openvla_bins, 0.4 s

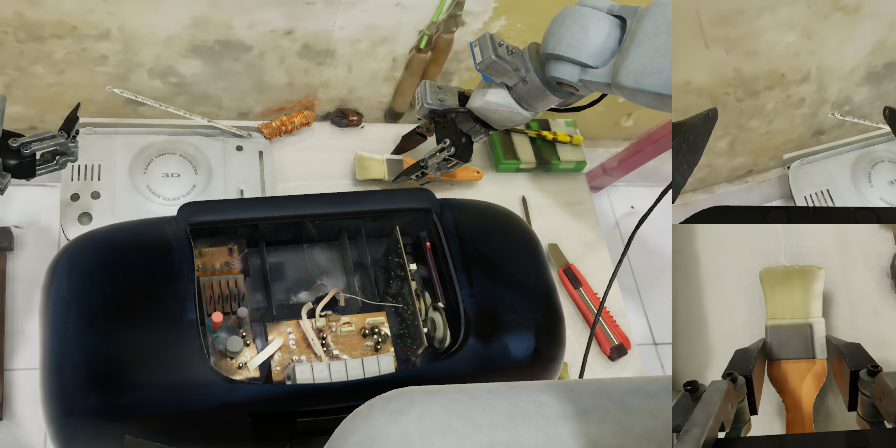R 82 -77 1056, -65 40 65, -5 -87 48, 40. L -311 -135 808, 11 -67 73, 97 25 8, 101. Camera 893, 18 -49 -85

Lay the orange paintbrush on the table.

124 138 145 127 128 129 0 128 128 128 128 128 128 255
